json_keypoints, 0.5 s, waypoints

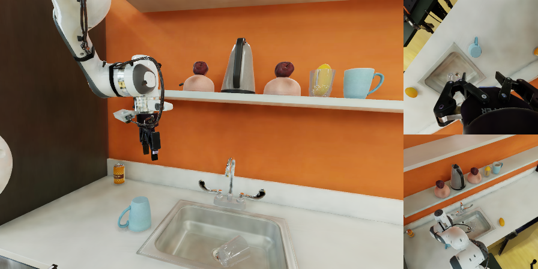R 537 9 370, 6 -5 -100, 64 77 0, 84. Camera -90 -349 576, 95 25 -16, 27 -96 5
{"arm": {"points": [529.7, 14.2, 489.4, 503.3, -31.3, 369.6, 570.3, 48.6, 369.9]}}

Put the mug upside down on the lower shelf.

{"arm": {"points": [505.8, 31.1, 396.5, 464.1, -1.0, 276.7, 546.4, 63.2, 276.3]}}
